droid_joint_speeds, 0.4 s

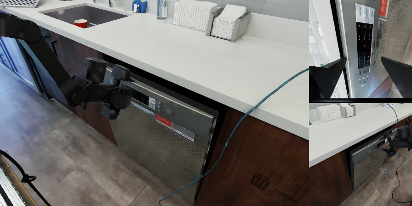R joints 4 127 51 47 3 92, 506 27 -82, 88 1 -48, -48 0 -88, 86. Camera 122 -410 332, 60 49 -63, 64 -77 1

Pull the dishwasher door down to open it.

[0.00, -0.10, -0.07, -0.02, -0.01, 0.00, 0.00]
